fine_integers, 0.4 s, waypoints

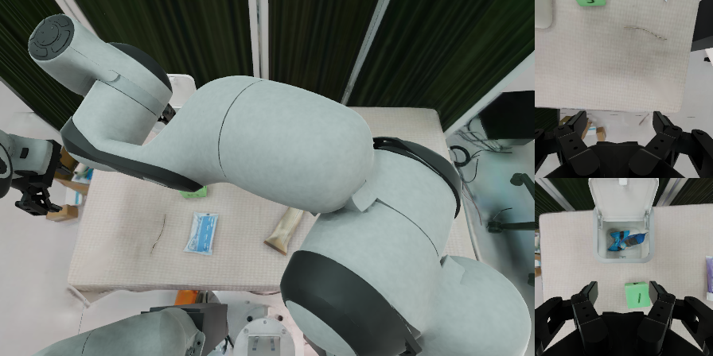R 491 279 284, 25 -1 -97, -3 -100 0, 66. L 328 491 231, 0 0 -100, -100 -7 0, 85. Camera 104 -5 870, 39 1 -92, 2 -100 0
49145,27909,28371,31101,-480,4031,6648,32842,49121,23058,-22971,21409,-75,8487

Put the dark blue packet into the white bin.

done
